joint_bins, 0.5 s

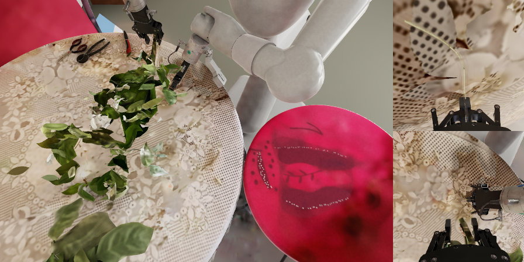R joints 139 56 -137 -113 14 -68 72, 299 -237 212, -15 2 -99, -37 93 8, 33. L joints -72 -6 105 -97 73 -47 -59, 301 -178 22, 40 -31 -86, 90 30 31, 0. Camera 739 307 801, -37 -34 -87, -59 80 -6

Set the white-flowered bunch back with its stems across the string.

128 128 128 128 128 128 128 0 120 134 136 117 160 121 163 0
